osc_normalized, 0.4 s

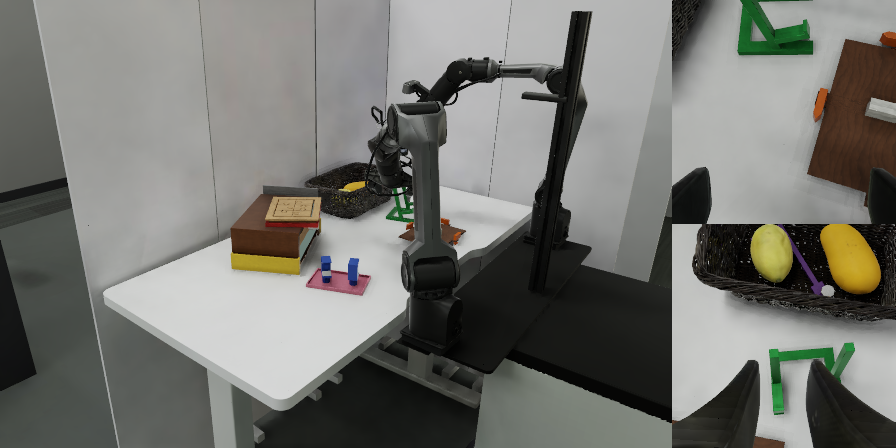R 383 -219 275, 57 12 -81, 20 -98 0, 23. L 317 -55 148, 23 -61 -76, -95 -31 -5, 73. Camera -441 1112 636, 59 -71 -38, -77 -64 1

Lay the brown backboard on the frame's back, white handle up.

[-0.089, -0.070, 0.011, -0.003, 0.007, -0.037, 0.52, -0.121, -0.190, -0.169, 0.046, 0.031, -0.170, -0.48]
